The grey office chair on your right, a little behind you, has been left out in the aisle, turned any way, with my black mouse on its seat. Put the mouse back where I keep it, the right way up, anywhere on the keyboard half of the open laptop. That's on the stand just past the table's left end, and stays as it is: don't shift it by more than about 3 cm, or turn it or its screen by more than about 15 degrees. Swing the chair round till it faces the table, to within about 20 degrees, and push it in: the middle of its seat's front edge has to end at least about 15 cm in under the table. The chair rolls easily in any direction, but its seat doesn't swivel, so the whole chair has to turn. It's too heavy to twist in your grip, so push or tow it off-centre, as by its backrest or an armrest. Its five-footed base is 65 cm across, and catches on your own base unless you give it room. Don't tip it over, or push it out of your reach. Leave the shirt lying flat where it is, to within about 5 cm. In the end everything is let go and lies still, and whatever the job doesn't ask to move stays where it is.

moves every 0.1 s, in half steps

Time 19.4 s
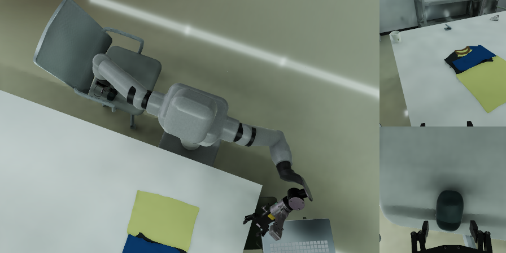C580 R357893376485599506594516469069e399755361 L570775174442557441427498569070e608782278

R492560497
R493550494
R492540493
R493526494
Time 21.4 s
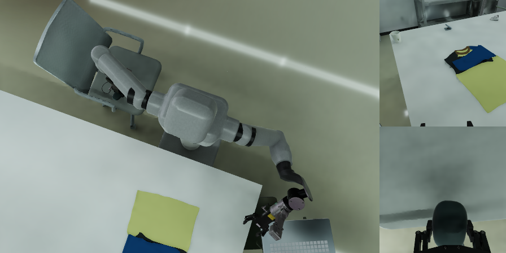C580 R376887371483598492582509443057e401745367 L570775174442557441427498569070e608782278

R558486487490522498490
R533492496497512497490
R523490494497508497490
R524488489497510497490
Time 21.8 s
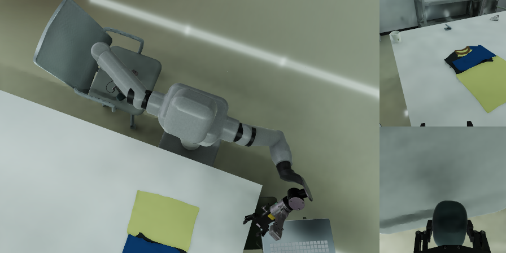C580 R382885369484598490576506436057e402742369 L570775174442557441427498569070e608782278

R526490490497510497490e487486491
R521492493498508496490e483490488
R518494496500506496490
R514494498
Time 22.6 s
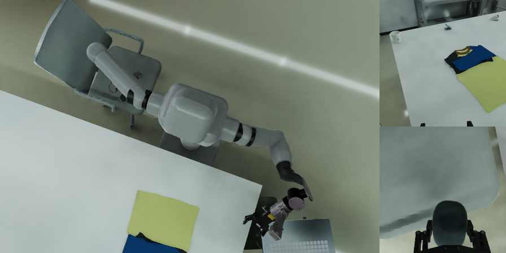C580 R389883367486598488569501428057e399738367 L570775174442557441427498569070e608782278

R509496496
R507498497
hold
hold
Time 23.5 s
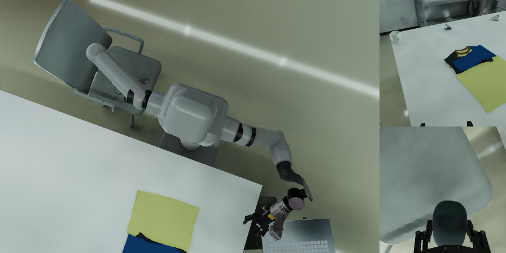C580 R398883363481598501555511417057e399739367 L570775174442557441427498569070e608782278

R553508458512534501490e503526497
R554506455513532500490
R556498450510534498490
R557492447509534496490
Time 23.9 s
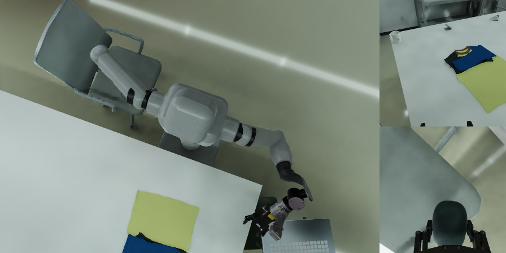C580 R409883357483597517532521408057e401744367 L570775174442557441427498569070e608782278

R551484443508532494490
R548480438505532491490
R528486456501520493490
R525482458500516491490
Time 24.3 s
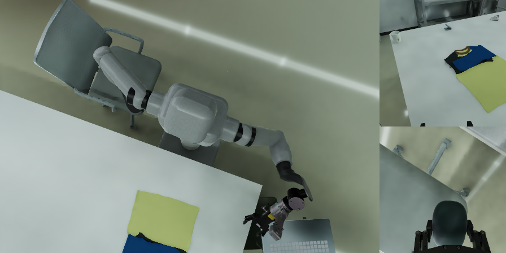C580 R418879348493597524515525404057e403747368 L570775174442557441427498569070e608782278

R534472455503522488490
R528476452500518491490
R529466445500520487490
R540452433499528478490e487488491
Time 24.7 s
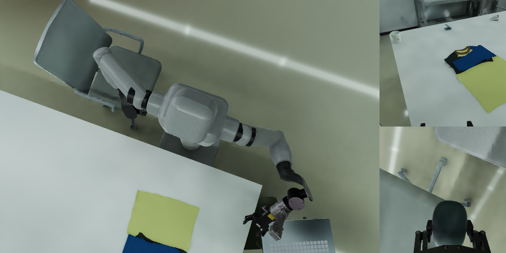C580 R427872339508596526501526404057e402747367 L570775174442557441427498569070e608782278

R536442420494526477490e486478493
R534436425494522477490
R531432424491522476490
R529428420488522475490
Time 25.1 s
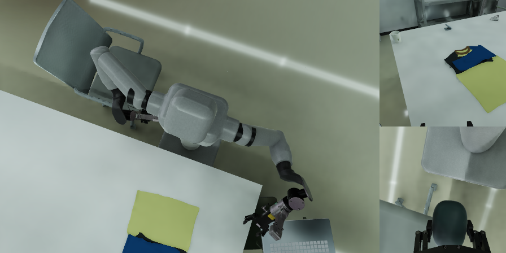C580 R435859323531593518488523403057e401743368 L570775174442557441427498569070e608782278

R527424419486520475490
R524424418484518474490
R520424416484518474490e529512520
R517422413483518477490e522516514
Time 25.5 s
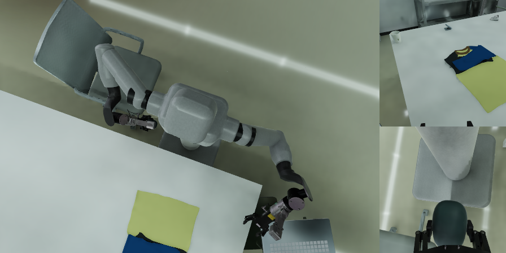C580 R441845309549587506479518404057e405743371 L570775174442557441427498569070e608782278

R516424407481516478490
R517428408482514480490
R516434407481514482490
R515438405482514484490e474508477
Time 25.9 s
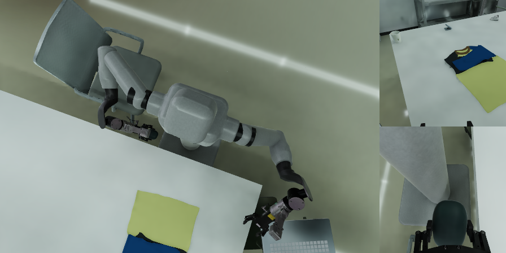C580 R446828288564576487469510405057e405747370 L570775174442557441427498569070e608782278

R514450416486510489490e461498467
R510464431489506494490
R512468435489506494490
R515472433492506497490
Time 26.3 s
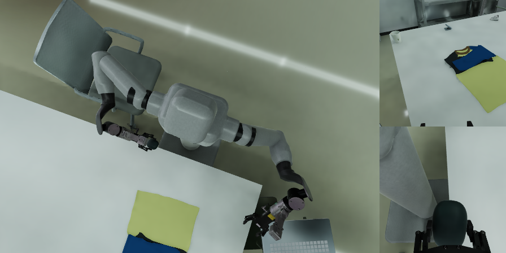C580 R449820273567571477463505407057e399748364 L570775174442557441427498569070e608782278

R516474431493506499490e458500451
R516474431491504500490
R508486461
R509488458497502503490
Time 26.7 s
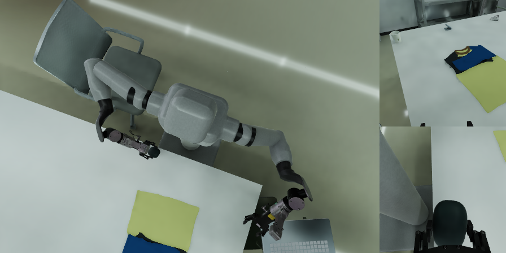C580 R452816262566570472460502409057e391747354 L570775174442557441427498569070e608782278

R516488440500504504490
R517486428497502508490
R504492456497500508490
R505494449499502512490
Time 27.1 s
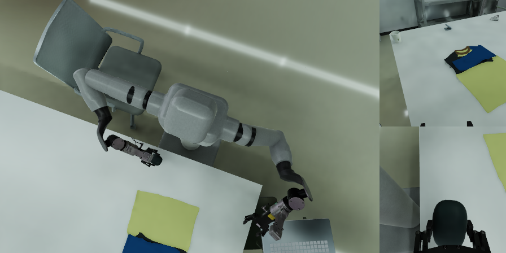C580 R455816252562573472457501410057e384747341 L570775174442557441427498569070e608782278

R516502435504504514490
R529492416500504513490
R529498416500504515490
R528510423507502519490
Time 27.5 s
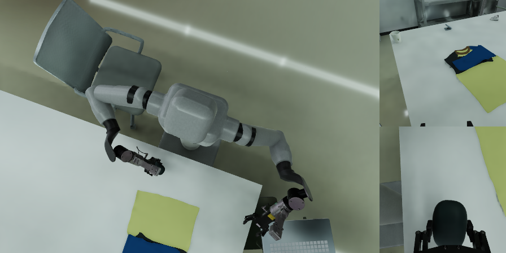C580 R458818241552581473454500411057e388766330 L570775174442557441427498569070e608782278

R526510437507500515490
R520522453502500510490
R510544469502502508490
R507532486
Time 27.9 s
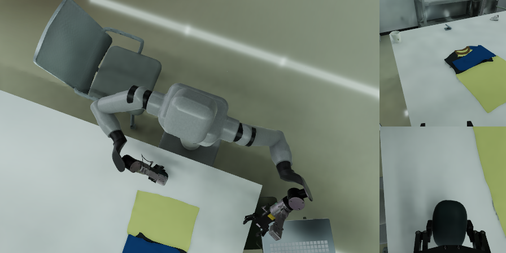C580 R462825231544587477453500412057e392774315 L570775174442557441427498569070e608782278

R504528494
R500534496
R501536502
R500530500
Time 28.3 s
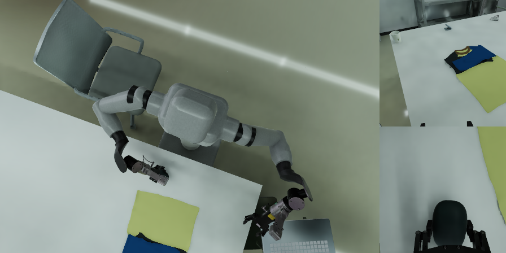C580 R462831231544587477453500412057e393776315 L570775174442557441427498569070e608782278

R501518497
R502514499
R502514499
R498518501
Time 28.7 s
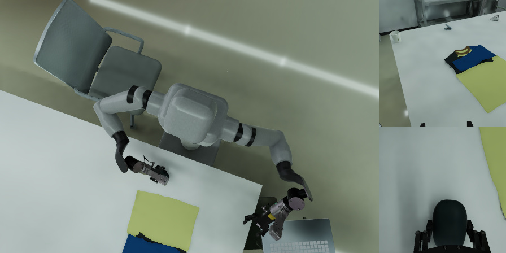C580 R462833231545586476453500412057e394777315 L570775174442557441427498569070e608782278

R496518500
R494520501
R495516503
R496514502
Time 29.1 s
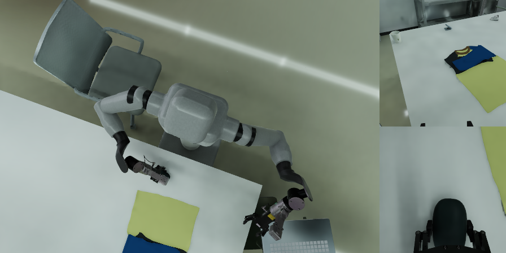C580 R463835230545586476453500411057e395778316 L570775174442557441427498569070e608782278

R496516502
R495516503
R495512503501500502514
R495510503502500504514
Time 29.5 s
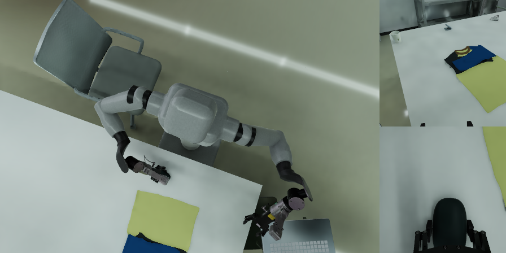C580 R462837231544586476454500411062e395778316 L570775174442557441427498569070e608782278

R496506500501500502512
hold
hold
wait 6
R486468509
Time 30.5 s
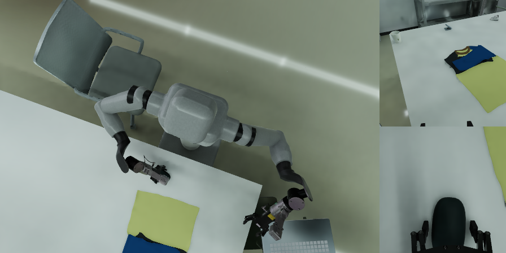C580 R462838231544587477454500411069e395778316 L570775174442557441427498569070e608782278

R470436516
R455424517495502498500
R452426516489504496500
R447436523484504494500
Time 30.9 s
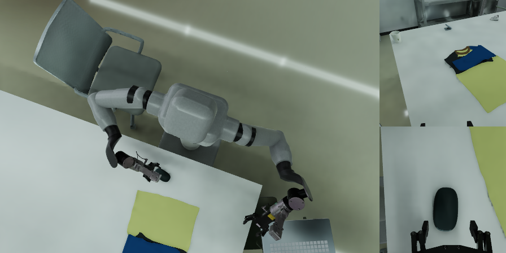C580 R454821234547583471453497412069e389767325 L570775174442557441427498569070e608782278

R442440522479504492500
R437444527479506492500
R438446529481506491500
R463476524492504497500
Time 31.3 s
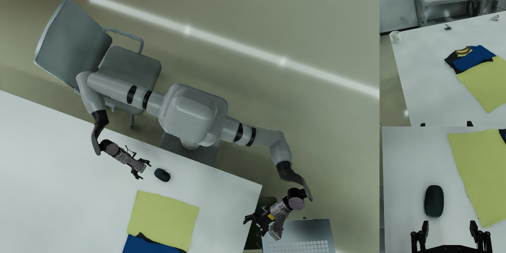C580 R443808236552574457449486415069e384749340 L570775174442557441427498569070e608782278

R487506519
R502506510e503506505
Re503508503
hold
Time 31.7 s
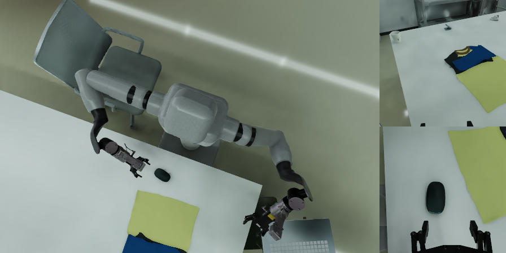C580 R442808238551574457448486415069e384746342 L570775174442557441427498569070e608782278

hold
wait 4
R509522529511496499500e497488497
R529566606538484496500e488458492
R550602699567472489500e480426481
